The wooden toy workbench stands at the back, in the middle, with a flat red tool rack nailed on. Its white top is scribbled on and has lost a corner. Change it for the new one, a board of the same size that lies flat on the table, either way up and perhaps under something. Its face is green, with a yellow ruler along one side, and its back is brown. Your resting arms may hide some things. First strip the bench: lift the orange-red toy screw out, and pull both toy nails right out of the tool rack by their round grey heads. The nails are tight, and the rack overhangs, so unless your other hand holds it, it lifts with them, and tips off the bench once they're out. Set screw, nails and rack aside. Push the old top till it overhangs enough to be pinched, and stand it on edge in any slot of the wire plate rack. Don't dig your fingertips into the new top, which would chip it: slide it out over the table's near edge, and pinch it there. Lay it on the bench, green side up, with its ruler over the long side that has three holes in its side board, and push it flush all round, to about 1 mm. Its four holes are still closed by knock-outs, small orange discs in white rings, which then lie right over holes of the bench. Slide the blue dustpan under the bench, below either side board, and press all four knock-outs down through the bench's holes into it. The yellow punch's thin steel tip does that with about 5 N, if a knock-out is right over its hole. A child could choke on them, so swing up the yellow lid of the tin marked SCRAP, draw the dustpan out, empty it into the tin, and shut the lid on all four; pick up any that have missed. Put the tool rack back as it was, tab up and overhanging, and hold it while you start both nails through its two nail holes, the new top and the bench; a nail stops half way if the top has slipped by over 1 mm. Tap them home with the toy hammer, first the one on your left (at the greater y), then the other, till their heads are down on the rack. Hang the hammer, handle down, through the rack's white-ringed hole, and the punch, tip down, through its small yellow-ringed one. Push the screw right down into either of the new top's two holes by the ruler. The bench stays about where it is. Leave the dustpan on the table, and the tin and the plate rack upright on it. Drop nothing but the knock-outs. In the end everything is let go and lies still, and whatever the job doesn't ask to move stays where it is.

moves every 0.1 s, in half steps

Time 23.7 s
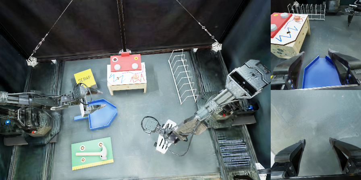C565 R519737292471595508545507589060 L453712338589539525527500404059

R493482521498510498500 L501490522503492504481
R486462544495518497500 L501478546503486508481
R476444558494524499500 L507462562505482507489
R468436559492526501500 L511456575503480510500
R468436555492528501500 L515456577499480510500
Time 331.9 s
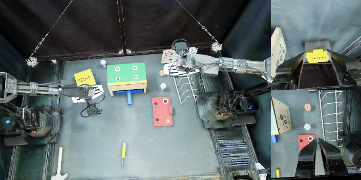C565 R541698362499595531600499506000 L429728354484591538406498466052

L482498519510498503500
L484498518510498503500
L484498518510496503500
L484500518510496503500
L486500514508498503500
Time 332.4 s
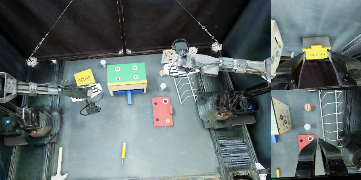C565 R541698362499595531600499506000 L427727357482588544407500464052

L489502510507500503500
L493502505
L494502503
L494502501
L494502501
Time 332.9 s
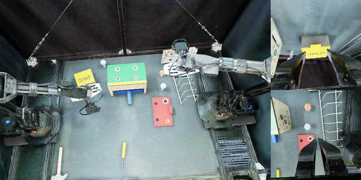C565 R541698362499595531600499506000 L426727358482587546407500463052

hold
hold
hold
hold
L499514508
L498526514
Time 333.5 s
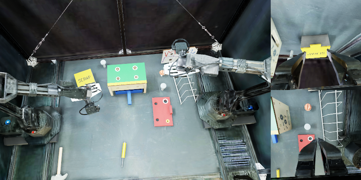C565 R541698362499595531600499506000 L425728359482587546407500464052

L496532515
L492530515
L492526513
L494524513
L494520511
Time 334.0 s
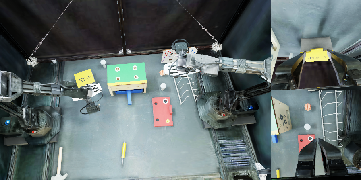C565 R541698362499595531600499506000 L425733361482587546407500464052

L495518511
L495518509
L491520509
L493516507
L495510505
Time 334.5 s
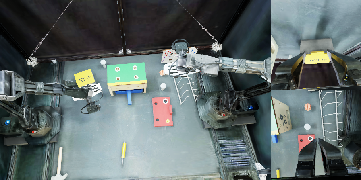C565 R541698362499595531600499506000 L425735363482587547407500464052

L495506505
L494506503
L494506503
L496506503
L496506503
L496504503
L496506503
L496504503
L496504503
L496504503
L496504503
L496504503
L496504503
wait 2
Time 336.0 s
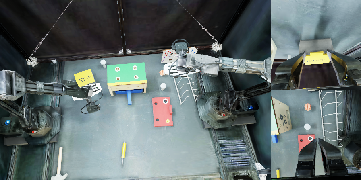C565 R541698362499595531600499506000 L424736363481587546407500463052

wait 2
L500500500500500500495
L500500500500500500495
L500500500500500500493
L500500500500500500493
L500500500500500500493
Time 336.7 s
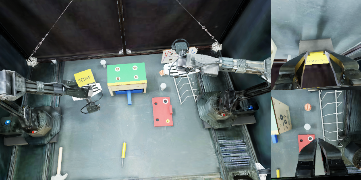C565 R541698362499595531600499506000 L424736363481587546407500463042

L500500500500500500493
L500500500500500500493
L500500500500500500493
L500500500500500500493
L500500500500500500493
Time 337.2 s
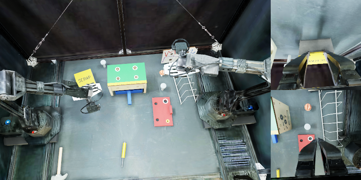C565 R541698362499595531600499506000 L424736363481587546407500463034

L500500500500500500495
L500500500500500500495
L500500500500500500506
hold
hold
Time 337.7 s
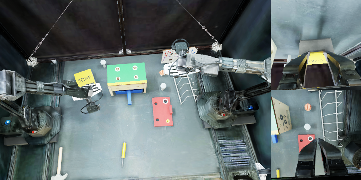C565 R541698362499595531600499506000 L424736363481587546407500463034

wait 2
L500480500
L500460500
L501442506
L504434512
L503434518
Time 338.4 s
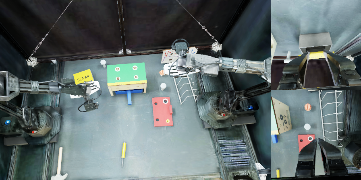C565 R541698362499595531600499506000 L423729363480587545407497464034

L501434524
L500434528
L499436533
L495438537
L494440541
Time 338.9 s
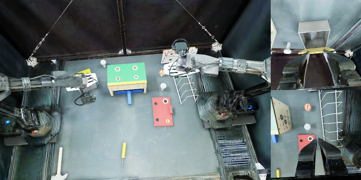C565 R541698362499595531600499506000 L421718369480587545407497464034

L492442544
L490446546
L491450548499498494500
L489450552495498491500
L489454552484498486500
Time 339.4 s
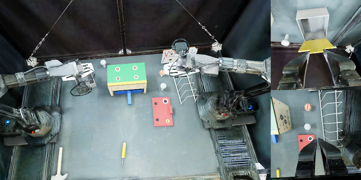C565 R541698362499595531600499506000 L417711377481589541407497465034

L489460550475498483500
L489464550471496480500
L493468548467496479500
L492476546465496479500
L494478545463496479500
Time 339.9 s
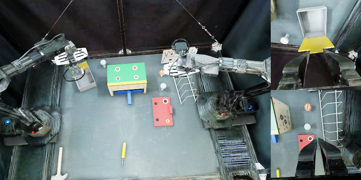C565 R541698362499595531600499506000 L414706386492599515407498464034

L494484545465498481500
L495490537469498484500
L497490533478498485500
L501492522486498490500
L503494518489498492500
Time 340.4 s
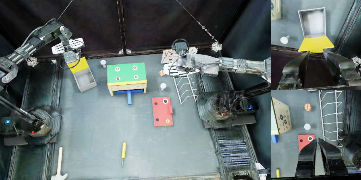C565 R541698362499595531600499506000 L412705393500600495407498464034

L505496518489500492500
L503498520489500492500
L505500520489500492500
L505500518487500492500
L506502513489500492500
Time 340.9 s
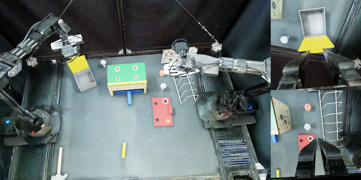C565 R541698362499595531600499506000 L410705396504599485407499463034

L507500509493500493500
L511500505
L512498502
L512498500
L514498502
L514498502
L512500500
L512498500
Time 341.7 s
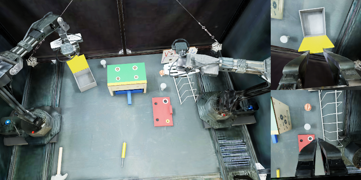C565 R541698362499595531600499506000 L410706397506598483407499463034

L514498500502502498518
L514498500502502498518
L514496500502502498511
L512494498
L512492498
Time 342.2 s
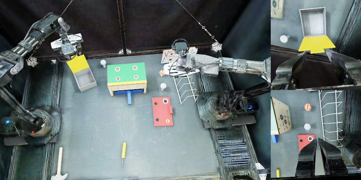C565 R541698362499595531600499506000 L410706397506598483407499463051

L512492498
L512492498
L512492498
L512492498
L512492498
L510492499
L507466503
L503438508
L505434481
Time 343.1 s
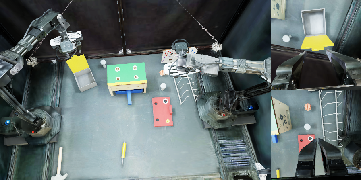C565 R541698362499595531600499506000 L410701397506598482407499463051

L509446450
L514452431
L519458419
L516464417
L516466417
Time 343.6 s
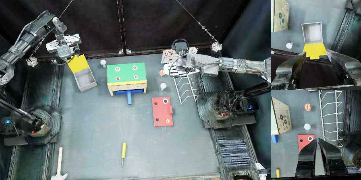C565 R541698362499595531600499506000 L413693383506598484407499463051

L518470417499498496500
L520472416
L512480442500498498500
L516480441499486496500
L521480432501472494500
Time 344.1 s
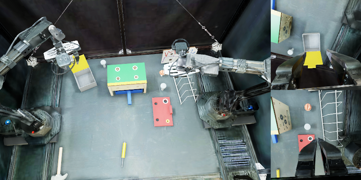C565 R541698362499595531600499506000 L416688369509598484411501455051

L520482441501476494500
L524484440501474492500
L525486438501466492500
L531486433503460492500
L535488434503460490500
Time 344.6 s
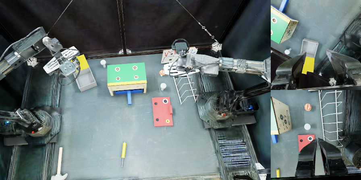C565 R541698362499595531600499506000 L421684355517598490427505432051

L534492441501460490500
L533494447501460490500
L532498453501460492500
L532500457503460492500
L533502461503460492500
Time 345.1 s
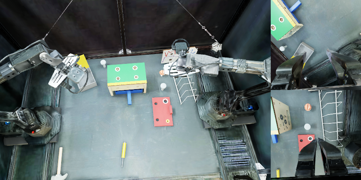C565 R541698362499595531600499506000 L428683344525597498455510411051

L535502463503462492500
L534506469503460492500
L534508471505460491500
L535510477505460491500
L535510477505462491500
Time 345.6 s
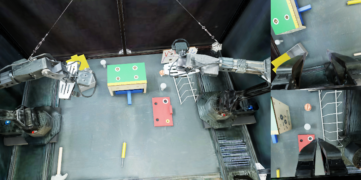C565 R541698362499595531600499506000 L435684337529595509489513401051

L536512481503460492500
L536518485503460493500
L537522489503460495500
L537522489505460493500
L537522493505460493500
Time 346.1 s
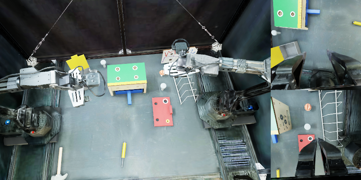C565 R541698362499595531600499506000 L442688334529593520524513404051

L538524495505460493500
L540526498505460493500
L542524500505460493500
L543524504505460493500
L545522506507460491500
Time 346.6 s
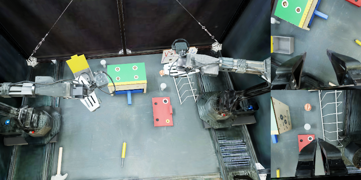C565 R541698362499595531600499506000 L448695333523592531556513418051

L548524507506460489500
L550526509506462489500
L551528515506460489500
L551528517505460491500
L551534519505460491500
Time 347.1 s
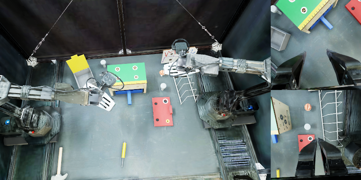C565 R541698362499595531600499506000 L457703335516590540581511443051

L552536523507460491500
L552540527507460491500
L555542530506460489500
L554546539505460489500
L553548547505460491500
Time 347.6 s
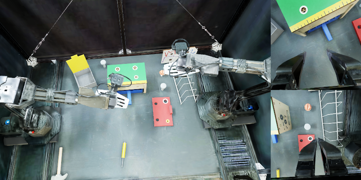C565 R541698362499595531600499506000 L468715339506589546596508472051

L538530539505472493500
L536530541505474493500
L540532541505474491500
L539536545505474493500
L527518536503482493500
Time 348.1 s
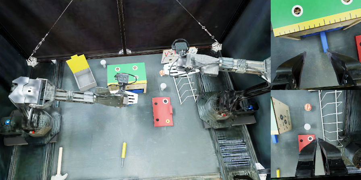C565 R541698362499595531600499506000 L475725345499588548600505493051

L525512531503486493500
L524510529503488493500
L522510529503488495500
L520506527503490495500
L516502526503492495500
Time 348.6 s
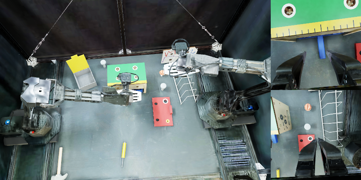C565 R541698362499595531600499506000 L478730349496588548600504501051

L514500524503494495500
L513498522503494495500
L513498522503492495500
L513498522503492495500
L513494518503496495500
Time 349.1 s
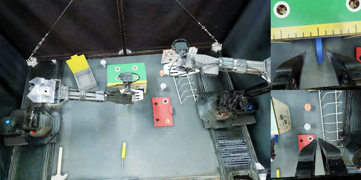C565 R541698362499595531600499506000 L480733351495588547600503505051

L509490517504498497500
L508484515
L506484515
L506484513
L504486514
L504486514
L504486514
L504486514
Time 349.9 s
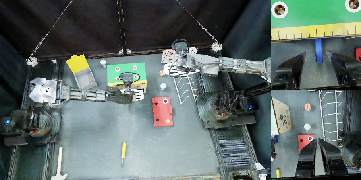C565 R541698362499595531600499506000 L480733351494588548600503506051

L504486514
L504486512
L505488507
L505490503
L502492502
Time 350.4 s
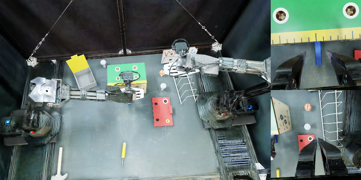C565 R541698362499595531600499506000 L481732353495587549600502506051

L502494502
L502494502
L502494502
L500494500
L502494500
L502494502
L502494500
L500494500
L502494500
L500496500
L502494500
L500494500
L503512508
L502526516
L501536518
L496542517
L495540509
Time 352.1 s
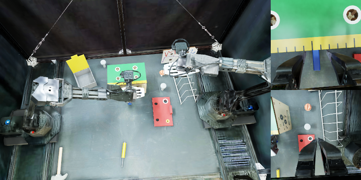C565 R541698362499595531600499506000 L482735356497587549600500506051

L495536505
L492534503500498502500
L490528501
L488526500
L488528500
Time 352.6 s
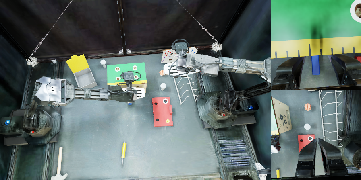C565 R541698362499595531600499506000 L483740357497587550600499507051

L488532500
L488528498
L490522497
L490516497
L488516498
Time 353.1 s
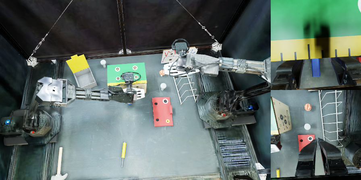C565 R541698362499595531600499506000 L483742357497587550600499507051

L488516498
L490514497
L490512497
L490514497
L490514497
L490514497
L490514497
L492510497
L494506499
L496506499
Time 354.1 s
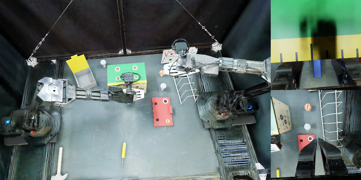C565 R541698362499595531600499506000 L482743357496587549600501507051

L496506499
L496506499
L496504499
L496504499
L496504499
L498504498
L498504498
hold
L499480496500500500494
L499458492500500502494
L503450477
L515440462
L520440443499502494500
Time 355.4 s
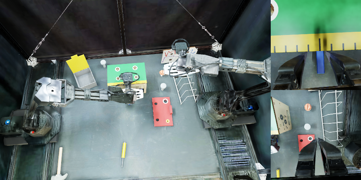C565 R541698362499595531600499506000 L480739354492587549599504509046

L522440430499502494500
L519452449499502492500
L516464471499502492500
L513474490499500494500
L511476494501500494500
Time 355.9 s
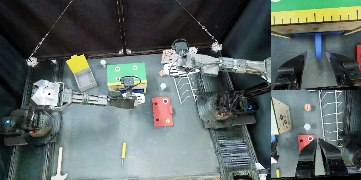C565 R541698362499595531600499506000 L481735347492587549600504508046

L511478494501500494500
L511478494501502494500
L511478494499502494500
L511478494499502494500
L511478494499502494500
L511478494501502494500
L511478494501502494500
L511478494501502494500
L511478494499502494500
L511480492499502494500
L511478494499502494500
L511478494499502494500
L511478494501502494500
L511478494501502494500
L511478494499502494500
L511478494499502494500
L511478494499502494500
L511478494501502494500
L511478494501502494500
L511478494501502494500
L511478494499502494500
L509484495499502494500
L506488497499502494500
L506486497
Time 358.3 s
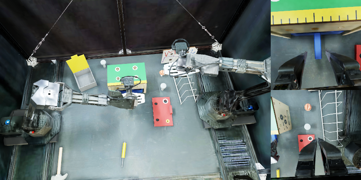C565 R541698362499595531600499506000 L481735347493587549600503508046

L504484497
L504484497
L504484497
L504482497
L504482497
L502488498
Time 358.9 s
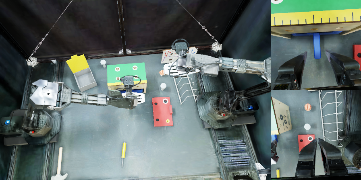C565 R541698362499595531600499506000 L482734347495587549600502508046

L502494498
hold
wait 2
L500516516
L500528528
L499532535
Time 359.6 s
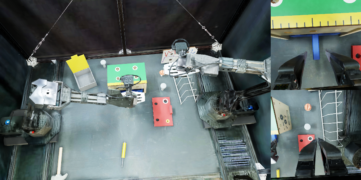C565 R541698362499595531600499506000 L483734349497587549600500508046

L493538537
L494538531
L493536523
L495534519
L494528517501502504500
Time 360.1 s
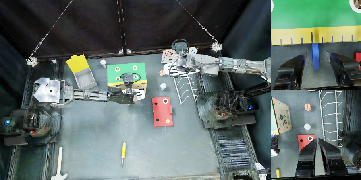C565 R541698362499595531600499506000 L483738354497587549600499508046

L494528515
L492530515
L494532513
L492530513
L491526509
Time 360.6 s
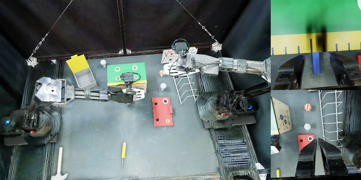C565 R541698362499595531600499506000 L483741355497587549600499507046

L493520507
L493518505
L495518505
L495518505
L495516505
L495514505
L495514505
L495512505
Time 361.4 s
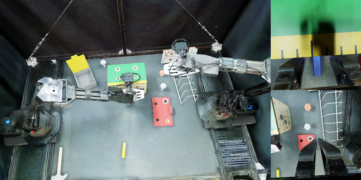C565 R541698362499595531600499506000 L482743356496587549600500507046

L497506505
L498504502
L498504500
L498504500
L498504500
L498504500
L498504500
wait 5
L500500500500500500460
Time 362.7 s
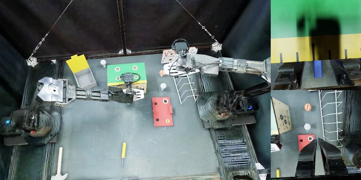C565 R541698362499595531600499506000 L482743356496587549600501507039

L502500500500500500460
L502500500500500500469
L500500500500500500481
L500500500500500500481
L502500500500500500481
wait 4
L503500475
L505500451
